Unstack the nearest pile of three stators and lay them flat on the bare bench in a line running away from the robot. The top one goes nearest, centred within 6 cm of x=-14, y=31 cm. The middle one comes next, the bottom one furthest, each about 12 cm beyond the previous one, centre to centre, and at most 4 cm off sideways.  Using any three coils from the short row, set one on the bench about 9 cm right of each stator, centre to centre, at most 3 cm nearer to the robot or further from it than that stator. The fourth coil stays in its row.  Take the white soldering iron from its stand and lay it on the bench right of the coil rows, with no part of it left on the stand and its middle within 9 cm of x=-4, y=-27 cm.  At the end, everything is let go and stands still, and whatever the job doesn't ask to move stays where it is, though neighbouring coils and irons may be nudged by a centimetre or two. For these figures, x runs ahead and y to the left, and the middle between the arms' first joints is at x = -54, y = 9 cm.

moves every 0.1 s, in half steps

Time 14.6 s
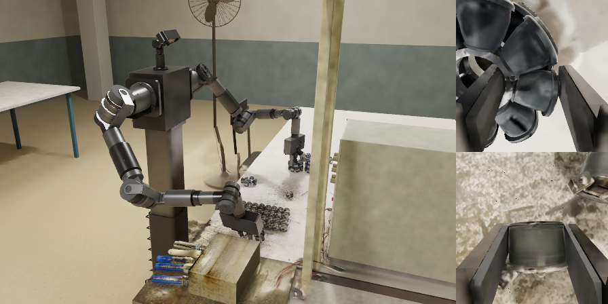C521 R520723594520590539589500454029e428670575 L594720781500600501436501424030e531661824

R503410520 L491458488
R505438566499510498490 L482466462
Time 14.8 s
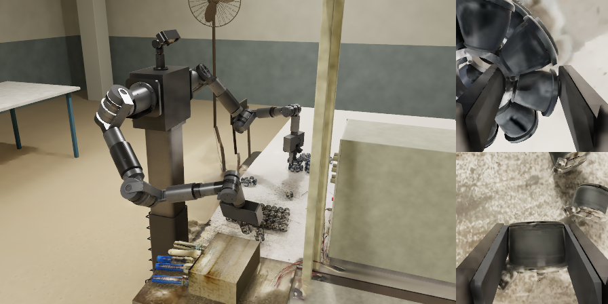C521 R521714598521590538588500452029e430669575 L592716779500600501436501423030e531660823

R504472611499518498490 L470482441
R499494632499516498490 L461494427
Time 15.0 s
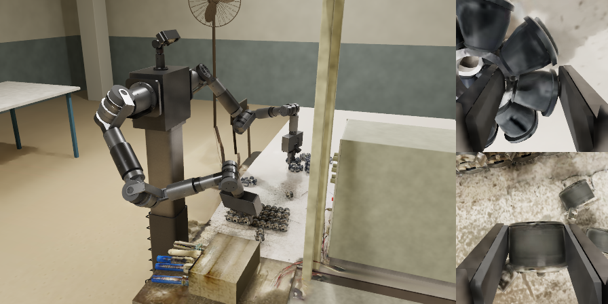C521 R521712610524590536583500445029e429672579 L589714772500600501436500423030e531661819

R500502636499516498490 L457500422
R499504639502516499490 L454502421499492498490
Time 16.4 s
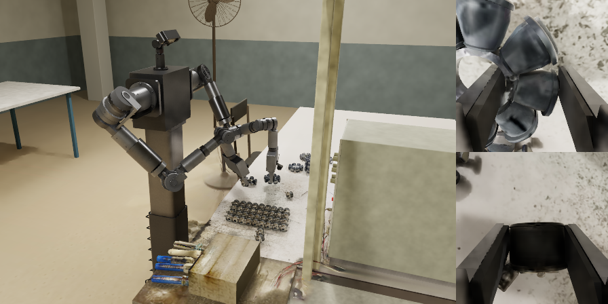C521 R523715706540590519545499411029e439683645 L556722721501600500479500402030e514672782

R496552595503508501490 L489540493e509502518
R495558551e501498515 L502528506
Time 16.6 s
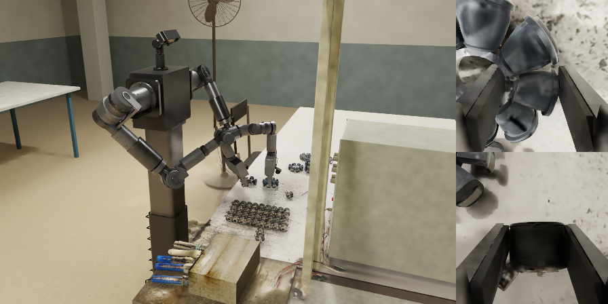C521 R522722715540590519543500410029e438683650 L556726721501600500479501402030e514673784

R493548522e503502486 L501518504
R501534497 L500512500
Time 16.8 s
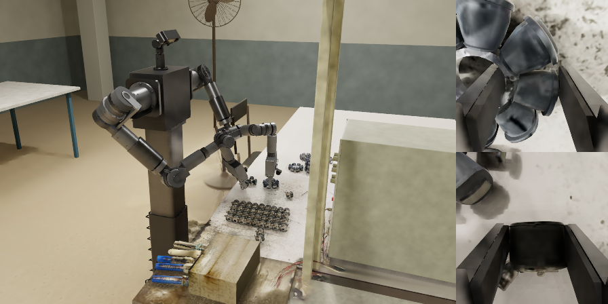C521 R522725716540590519543500410029e438683649 L556727721501600500479501402030e514673784

R499520496 L500508500e513494512
R499510498500502500515 L500504500501500502517e516492515
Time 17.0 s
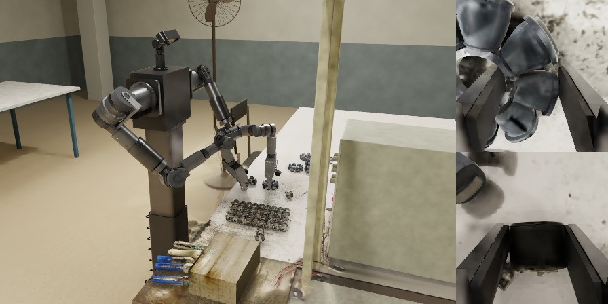C521 R523727716540590519542500409032e438683648 L555728720500600500479500402034e515672785

R499504498500502500515e513496483 L502502506500500500517
R498502501500500500508e513496483 L501502504500500500508
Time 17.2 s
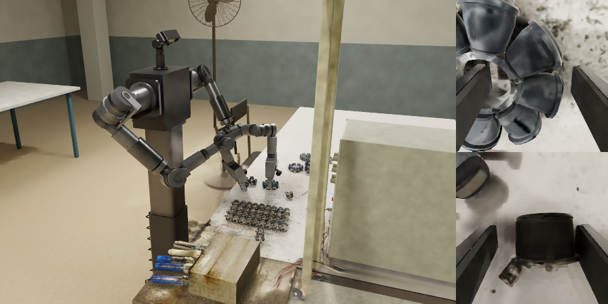C521 R522728717539590519542501409043e438683647 L556728721501600500479501402046e516672786

R505498496
hold
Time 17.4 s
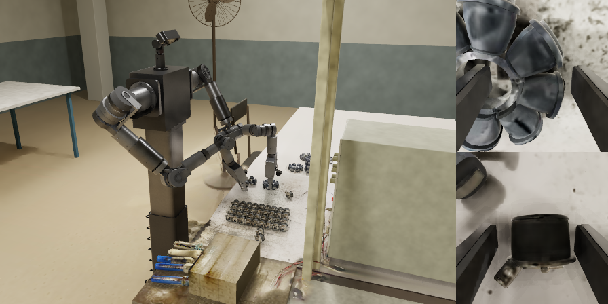C521 R522728716540590519542500409043e439683646 L556728721501600501479501402046e516672786

hold
hold
R500484500 L500488500
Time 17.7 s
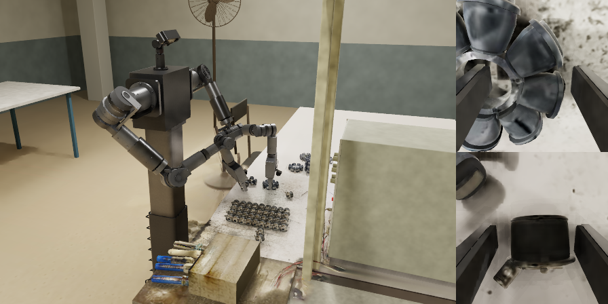C521 R522728716540590518542500409043e439683646 L556728721500600501479501402046e516672786

R500466500 L500474500
R504436482499498498500 L502456499
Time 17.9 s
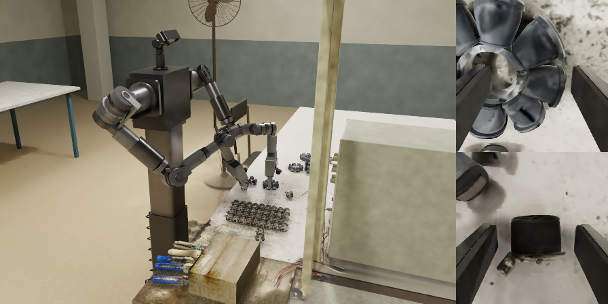C521 R522723715539590518542500409043e441682646 L556725722500600501479502402046e517671786

R506414464499496498500 L504442501
R515444418501492497500e527492422 L524440530497512499500e536476529
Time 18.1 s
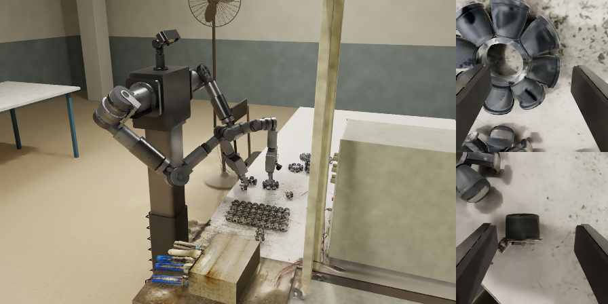C521 R522715711539590520545500411043e443681642 L556719722500600501477501403046e519669786

R520480380503488497500e509506384 L539446560499526498500e548474557
R520498357501488497500 L557470592501532497500
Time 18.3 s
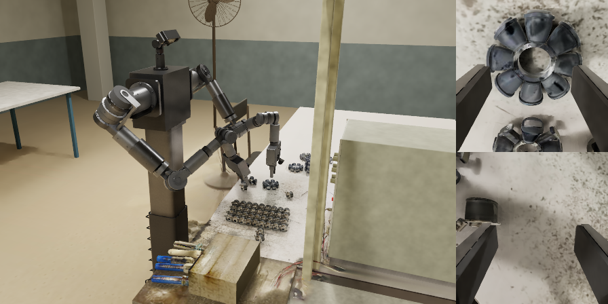C521 R523713701539589522549501413043e444681633 L559714727500600501469501405046e523667791

R519504353499490498500 L564488600499534498500
R518504355499490498500 L567496608502534499500
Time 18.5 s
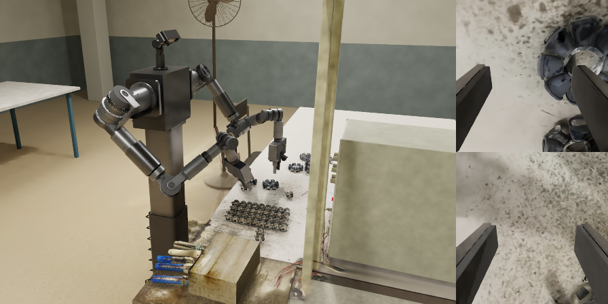C521 R525713687538589525553501415043e443682621 L565713737500600500455500411046e527666800

R517502358499490498500 L565496608502534499500
R516502356499490498500 L565496608501534497500
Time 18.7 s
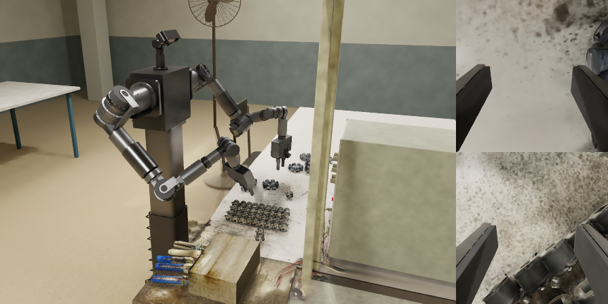C521 R527713670538588528559500419043e439681608 L573713751500600500440500420046e530662811

R516502356499490498500 L565496608501534497500
R516504356499490498500 L563496609502534499500e514474574
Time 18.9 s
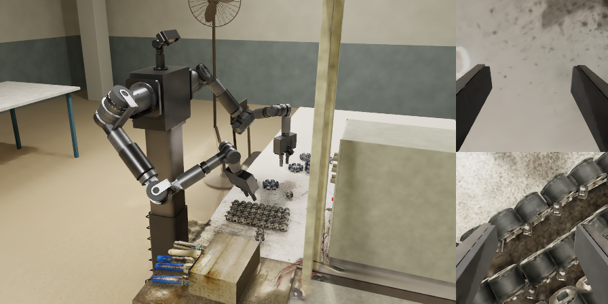C521 R528713656537588530563500423043e437680599 L580712761500600500428500430046e532660820

R517504358502490499500e472486429 L562496607502534499500e510472569
R517502358502490499500e476482439 L557498599502532499500
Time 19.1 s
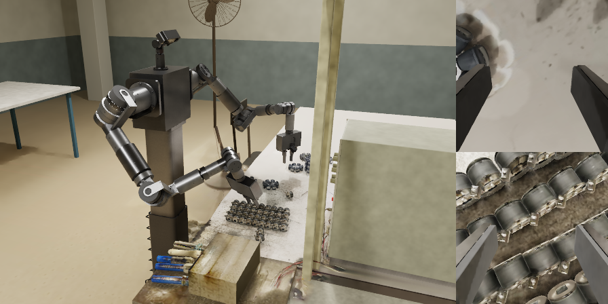C521 R530713641536587533567500426043e434678591 L586712772500600500419500441046e533657827

R515500360502490499500 L556498597502530499500
R513502359500490500500 L542514568500520500500
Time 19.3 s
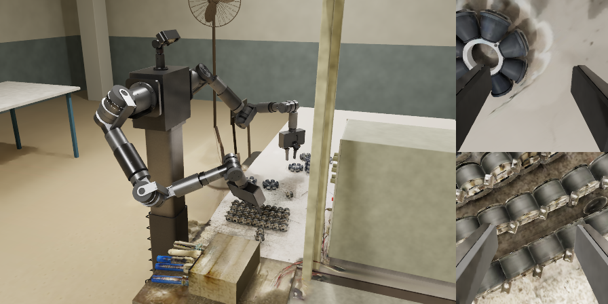C521 R531713627534587535571500430043e432675585 L591712780500600500413500450046e534654832

R515502359499490498500 L524532542502510499500
R514510367499492498500 L509540518
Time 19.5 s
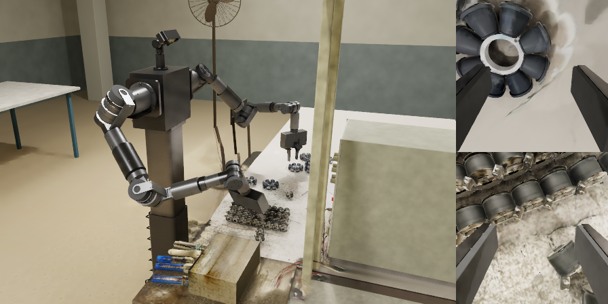C521 R532713617534587536574499433043e432673581 L593714783501600500412501453046e534653834

R511520379502496499500 L499540503
R509522418 L497530497
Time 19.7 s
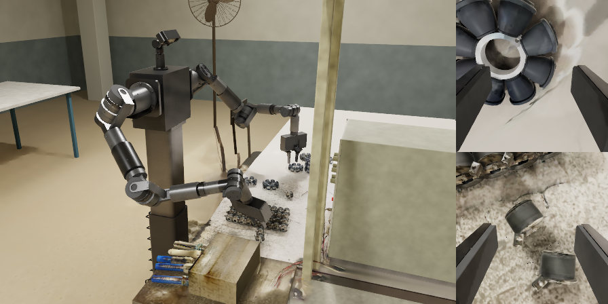C521 R534716602533587538576499434043e432670576 L593719784501600500412501453046e533654834

R505518449 L497520497
R503510478 L499508498
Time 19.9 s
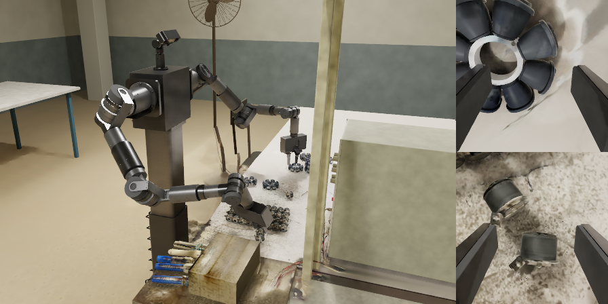C521 R534718598533586538575500434043e432669576 L593721783501600500412501453046e533655834

R500504494
hold
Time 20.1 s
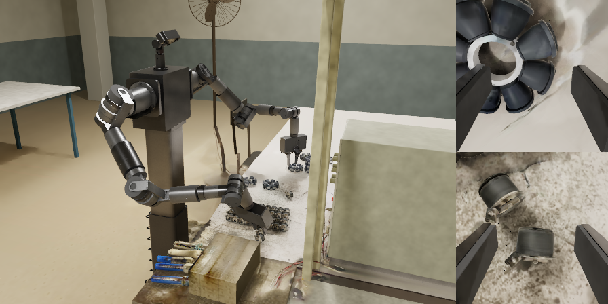C521 R534718597533586538575500434043e432669575 L593721783500600501412501453046e533655834

hold
R499514498 L497510497
R499530496 L496520495
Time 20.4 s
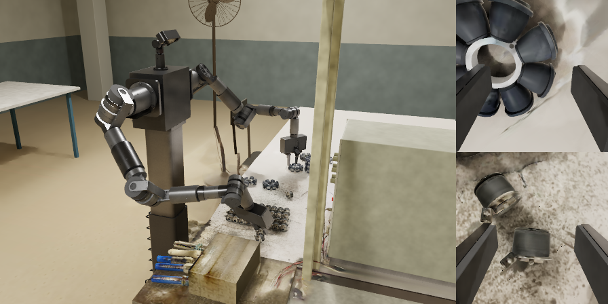C521 R535719597534586537575499434043e431669576 L593722783501600500412501453046e533656834

R497540499 L497524497
R496544501 L497524499
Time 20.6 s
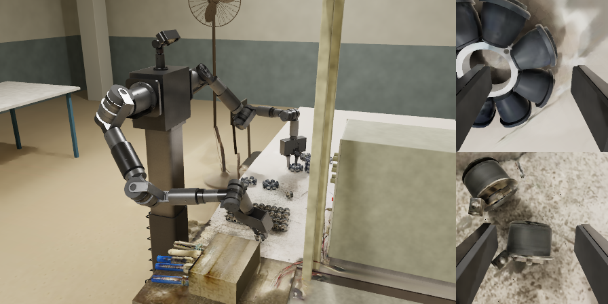C521 R535723596534586537575499434043e431670576 L593725783501600500412501453046e532656833

R496534501 L498522501
R496522501 L498520501
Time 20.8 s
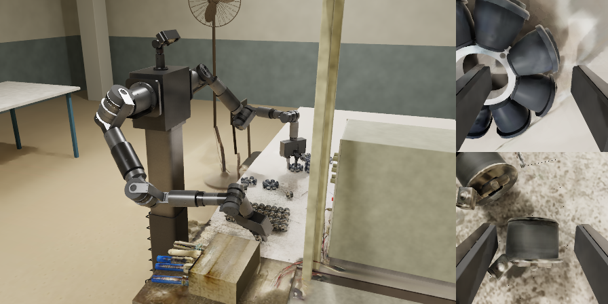C521 R535726596534586537575499434043e430671577 L593727783501600500412501453046e532657833

R498512501499500503469 L500512500500500500473
R500506500498500501469 L500506500500500500473
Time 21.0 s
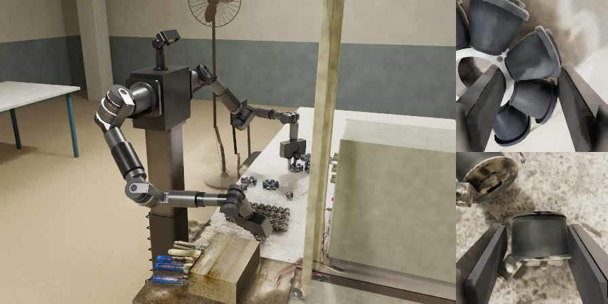C521 R535727597534587537575499434032e430671577 L593728783501600500412501453029e532657833

R501502502500500500481 L500502500500500500491
R498502501500500500481 L498500501500500500491
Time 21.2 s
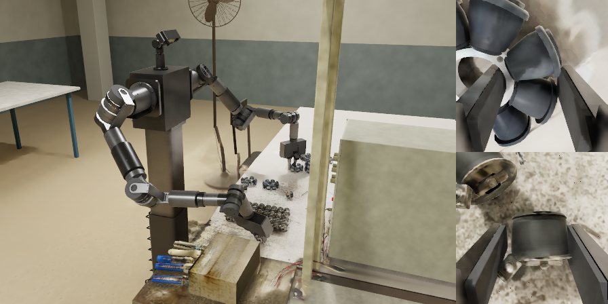C521 R535727597534586537575499434032e431671577 L593728783501600500412501453029e532657833

R500500500500500500481 L500500500500500500491
hold
R500484500 L498492501
R500466500 L497482499
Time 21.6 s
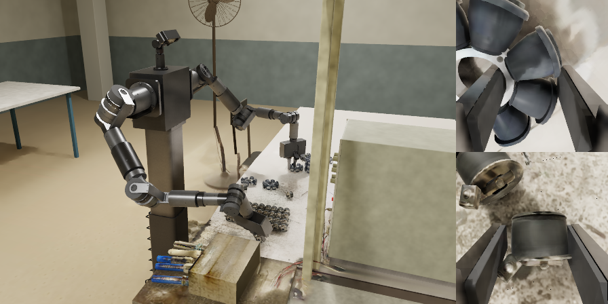C521 R534726597533587537575500434032e431671577 L592728783500600501412501453029e532657833

R502434510 L496460495
R505410519 L495442493
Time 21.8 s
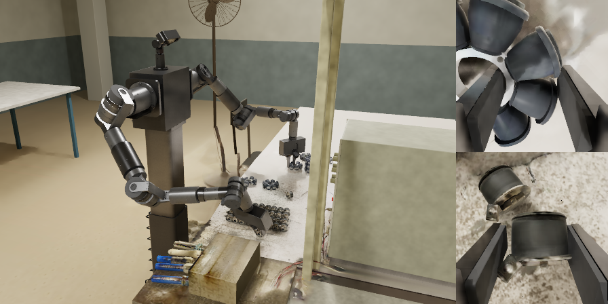C521 R534718599532587538575501434032e432669576 L591723782500600501412501453029e532657833

R514436567499508498490 L483454466
R521472611499516498490 L469472439
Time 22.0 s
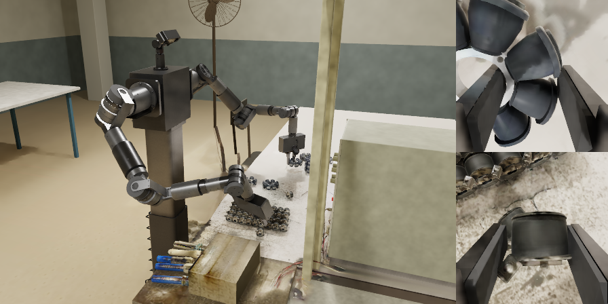C521 R536712606535587535571500430032e433669578 L589719779500600501412501452029e533656831

R517494634499514498490 L462488418498500501490
R515502637502514499490 L462496407498498501490
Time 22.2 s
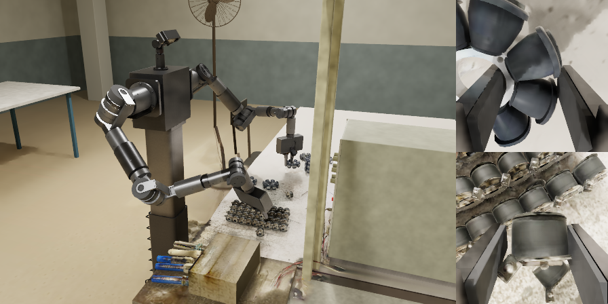C521 R538712620538587533566500425032e435672584 L585718770500600501413500452029e533657826

R516504639502514499490 L476498398498478501490
R519502640500514500490e529526587 L489498393498460501490
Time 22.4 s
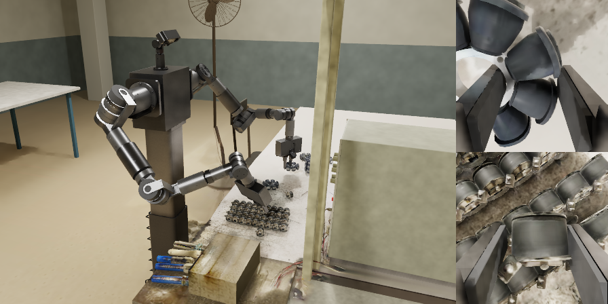C521 R540713633540587530561499421032e438675591 L583718759500600501419500441029e533658818

R517500641500512500490e532522595 L495498391498458501490
R516500645502512499490 L498496388498458501490e494498389
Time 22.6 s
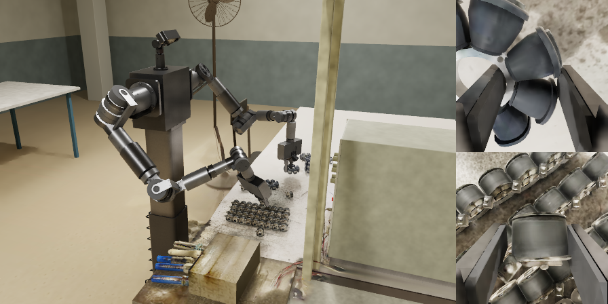C521 R542713647541587527556499417032e442677601 L583718749500600501430500428029e533658807

R516500643502514499490 L498496388498458501490e491490388
R516500643502514499490 L498496388498458501490
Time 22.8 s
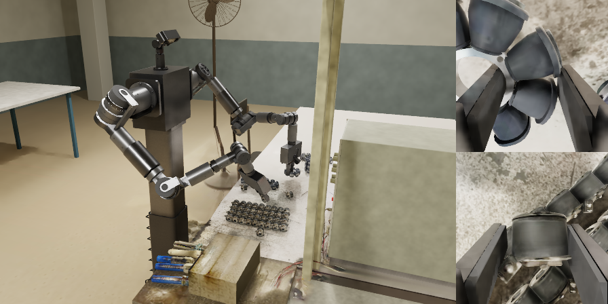C521 R544713661543587525550500414032e445678611 L583718738500600501443500418029e532657796

R516498643502514499490 L498494388500458500490
R515498641502514499490 L498494390500458500490
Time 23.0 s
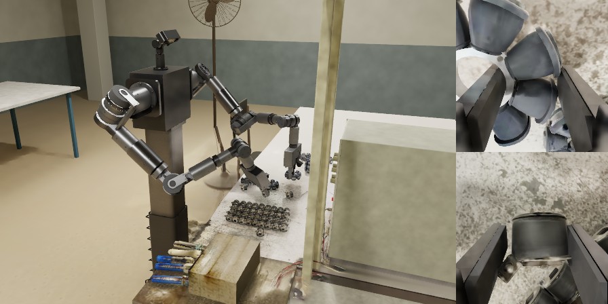C521 R546714675545587522545500410032e448677621 L584718727500600501458501409029e532653785

R516498643500514500490 L496502401498460501490
R514500644500514500490 L498508411498460501490
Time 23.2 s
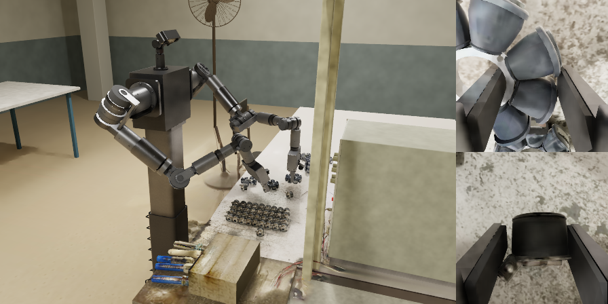C521 R548714686545587519540500408032e450676630 L584718719500600500470500405029e531650778

R510526622502510499490 L498528441500478500490
R508554597502506499490 L495544470
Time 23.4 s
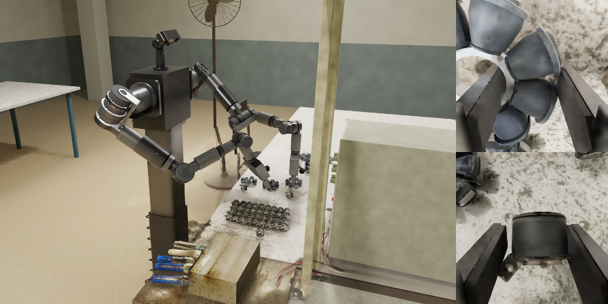C521 R550716699547586518536500407032e452674640 L584721712500600500479500402029e530646770

R502556552 L498536488e504488494
R494552519 L498524501e508492505
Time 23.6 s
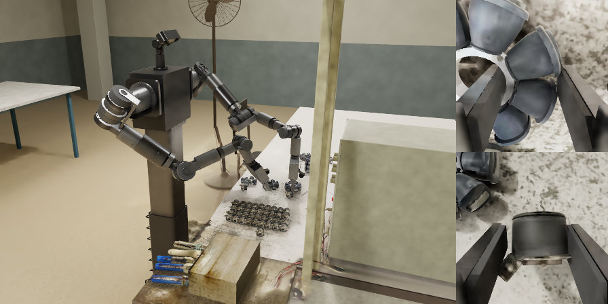C521 R550723705548586518534500406032e451674644 L583726710500600500479500402029e530645769

R497534503e505498490 L504514505
R498520501e510496486 L501510504
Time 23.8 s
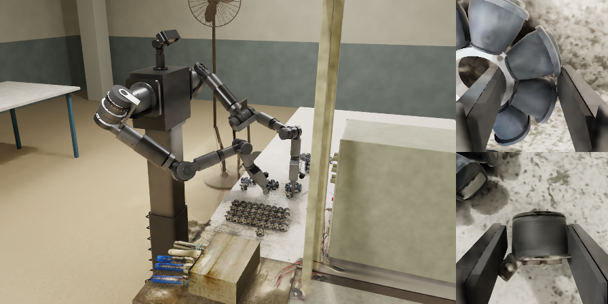C521 R549727706547586518535501406032e451674644 L584728711500600500479500402029e530644769

R502510495497500499514 L501506502500500500518
R499504498498500501512 L500504500500500500518
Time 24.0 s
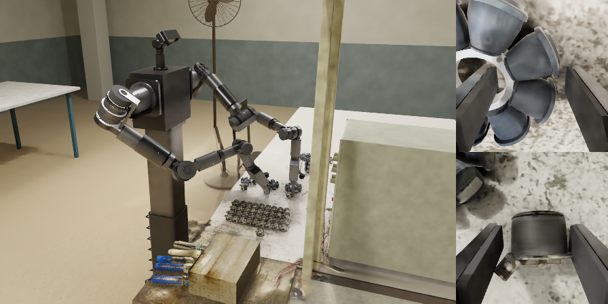C521 R550727706547586517534500406041e452674643 L584728711500600500479500402042e530644769

R499502498498500501506 L500502500500500500508
Le507494508
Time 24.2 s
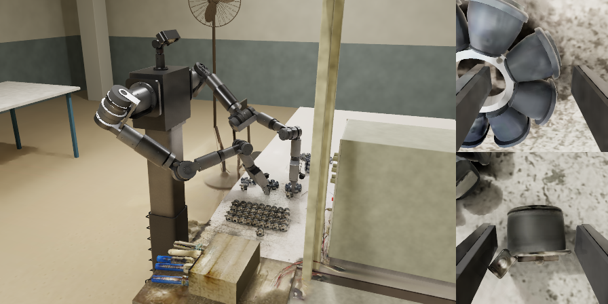C521 R550728705547587517534500406044e452674643 L584728711500600500479500402046e530644770

Le507494508
L504500505
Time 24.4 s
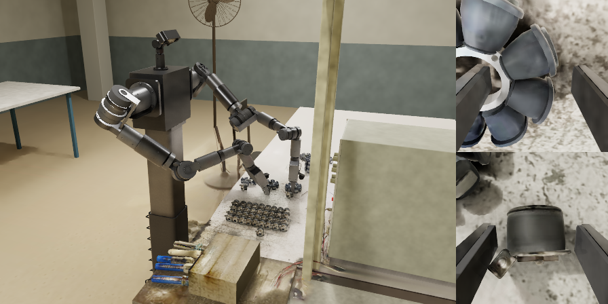C521 R550728705547587517534500406044e452674643 L583728711500600500479500402046e531644770

hold
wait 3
R500484500 L500492500
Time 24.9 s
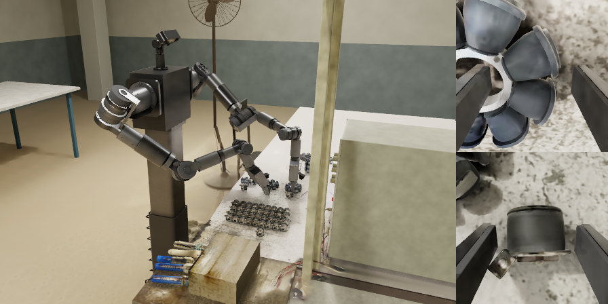C521 R550728705547587517534499406044e452674643 L584728711500600500479500402046e531644770

R500466500 L500486500
R490434484501504502500 L500474500
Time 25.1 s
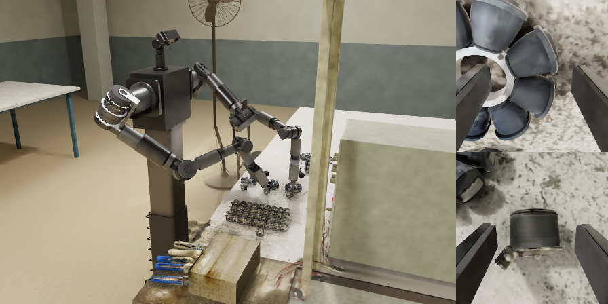C521 R549723705546587516534499406044e453673642 L584726711500600501479501402046e531643771

R481410466499506503500 L500464500
R462440429493512505500e508500450 L502454499
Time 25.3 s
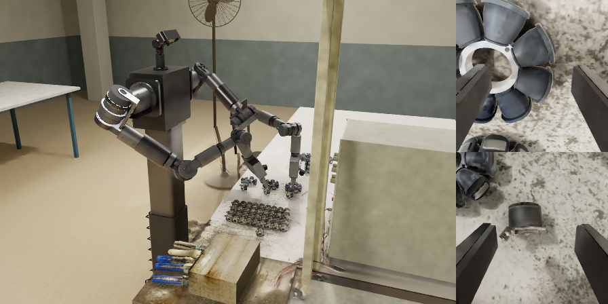C521 R545714700545588514531499405044e454673639 L584722711500600501479501402046e532643772

R443478395488518509500e492514437 L502448499e519480517
R436494381486520509500 L502436510e524482530
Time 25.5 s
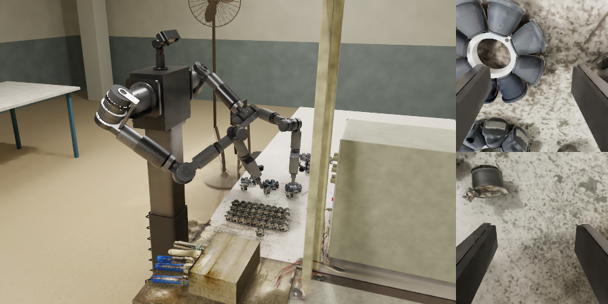C521 R539712688543590506524495403044e453674633 L583716711500600500479500402046e534641773

R433496380489522510500 L503428525
R432498382490520512500 L502442546499500498508
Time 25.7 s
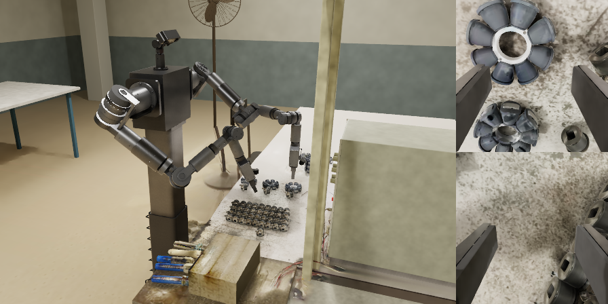C521 R531712676539592499516492402044e450676627 L583708714501600501479501402049e536641778

R432498382489520510500 L499454562500500500508
R432498382489520510495 L497472575500500500510
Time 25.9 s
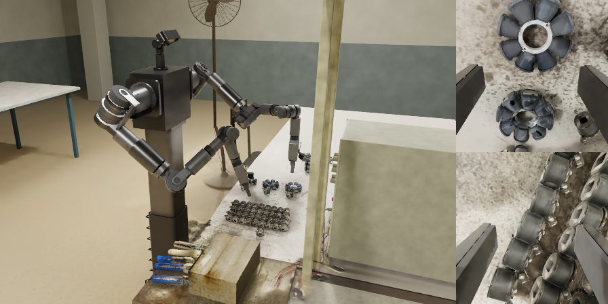C521 R523711663534594492509489401042e447678621 L583703721501600501479501402056e538643784

R432498382487520511495 L497484580499500498508
R431498380487522511500 L496490584500498500509
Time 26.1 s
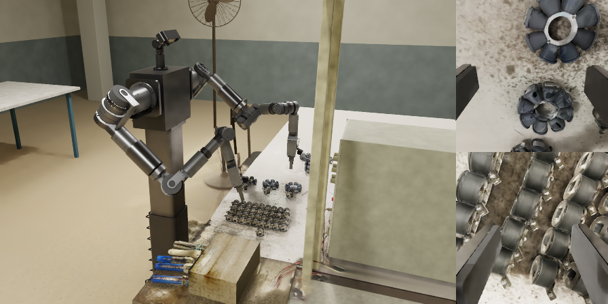C521 R516711651529595485502484401039e445679615 L582701729501600500479501402064e539646792

R432498382489520510500 L496490584500498500507
R432496382489520510500 L495490580500500500508
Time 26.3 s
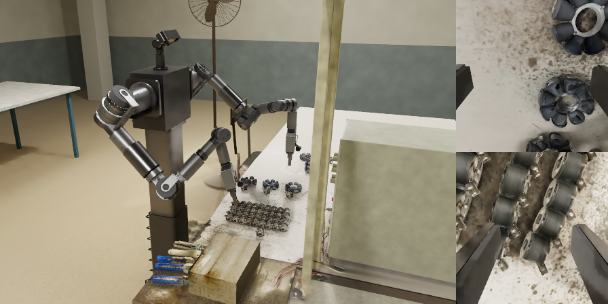C521 R508710639524595479495480402039e441680609 L582700738501600500479500402070e539648800

R429496379488522513500e460510449 L494490579500500500507
R431498380487522511500e458508449 L498492565500498500506
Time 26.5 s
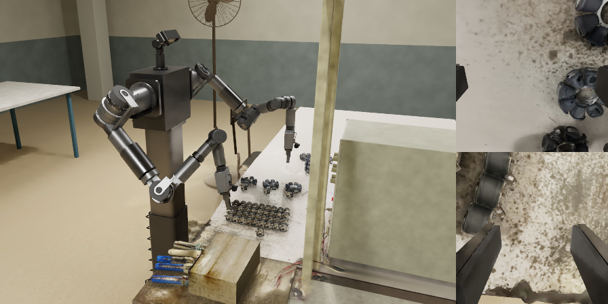C521 R501710626518595473488475404039e437681603 L581699745501600500479500402076e539650806

R428500384489522510500 L498494552500498500505
R427498382490520512500 L498496535
